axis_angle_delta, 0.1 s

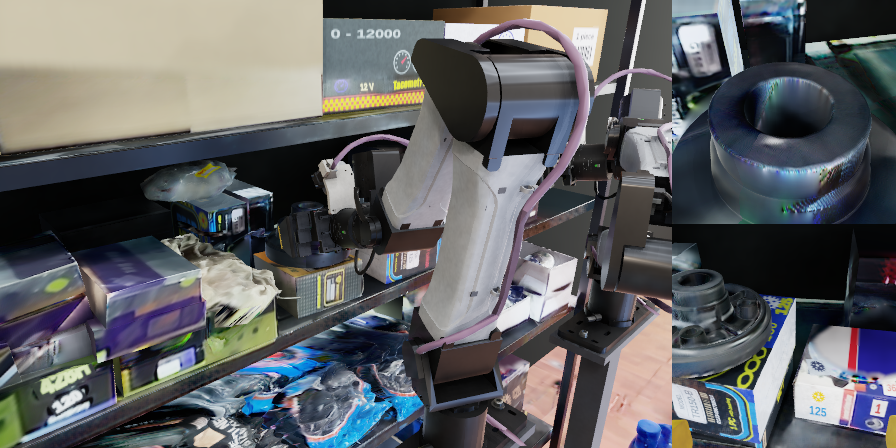R 187 -231 212, 97 16 -18, 16 -99 0, 74. L 354 88 128, 94 -13 -31, -14 -99 -2, 93. Camera -245 586 420, 70 -63 -34, -67 -74 0

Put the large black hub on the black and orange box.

right position: 0.0 0.0 0.0; gripper: 7.5
left position: -6.0 1.8 -0.5; rotation: 0.46 0.80 0.38 6.5; gripper: 9.4
